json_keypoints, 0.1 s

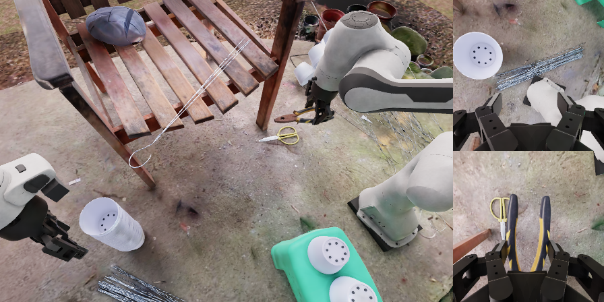R 330 -316 316, 1 -2 -100, -97 24 -2, 53. L 231 395 442, -24 -10 -97, -88 -41 26, 73. Camera 18 156 969, 42 -22 -88, -45 -89 0
{"right": {"points": [328.6, -313.5, 436.1, 365.2, -324.4, 316.7, 294.8, -307.0, 315.6]}, "left": {"points": [259.1, 407.8, 558.2, 190.2, 376.2, 454.2, 271.6, 414.2, 430.3]}}

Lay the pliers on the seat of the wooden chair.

{"right": {"points": [332.7, -266.6, 503.1, 359.7, -271.3, 383.1, 305.4, -262.2, 383.1]}, "left": {"points": [259.4, 407.7, 558.2, 190.1, 376.2, 454.4, 271.6, 414.3, 430.3]}}
